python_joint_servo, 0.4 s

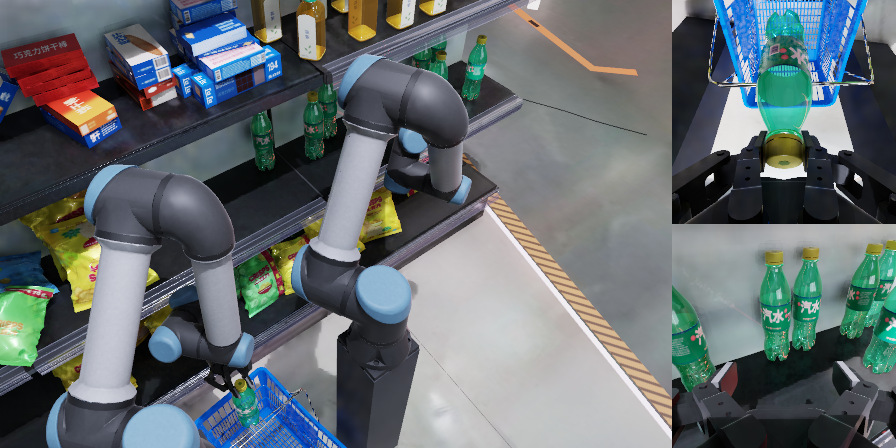R joints -245 -57 121 -218 -55 -17, 513 -704 806, 82 -42 -37, -46 -89 1, 85. L joints -231 -41 139 -166 -121 -53, 183 40 465, -60 -8 -80, 14 -99 0, 29. Camera -455 218 1801, 53 -40 -75, -60 -80 0
right.servo_j([-4.277, -0.988, 2.119, -3.797, -0.965, -0.289])
right.gripper.move(0.085)
left.servo_j([-4.023, -0.722, 2.432, -2.903, -2.105, -0.917])
left.gripper.move(0.029)

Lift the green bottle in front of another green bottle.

right.servo_j([-4.251, -0.868, 1.851, -3.724, -1.297, -0.115])
left.servo_j([-4.022, -0.722, 2.429, -2.904, -2.105, -0.915])
left.gripper.move(0.000)
